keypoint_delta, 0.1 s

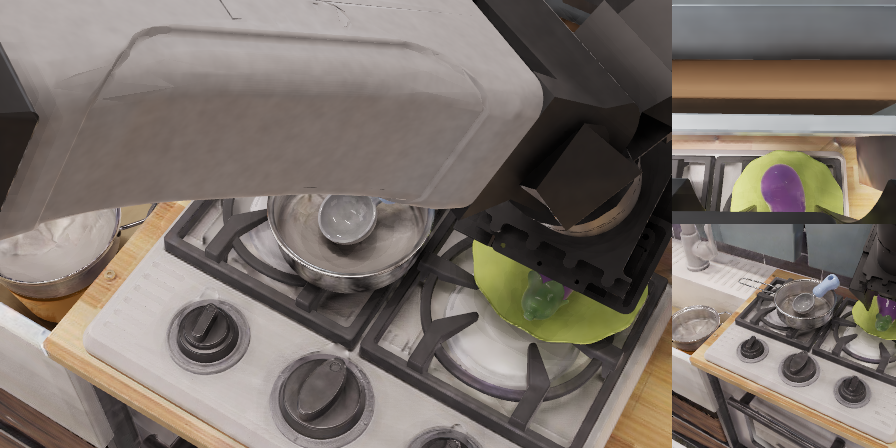R 124 545 327, 27 83 48, 86 2 -51, 49. Camera 592, 0 84 54, 100 0 0

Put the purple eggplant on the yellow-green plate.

R503487502506499498498498503
